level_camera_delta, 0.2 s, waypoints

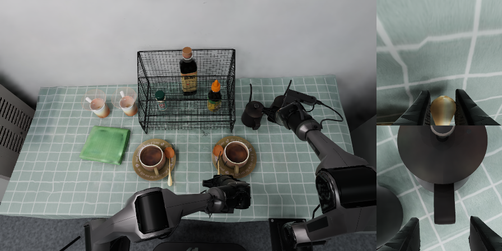R 302 772 396, 18 89 41, 91 0 -41, 36. L 72 849 184, -15 91 38, -99 -17 1, 16. Camera 873, -4 90 43, 100 5 0

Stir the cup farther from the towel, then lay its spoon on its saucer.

R500504502500501500499 L499501500500499500514
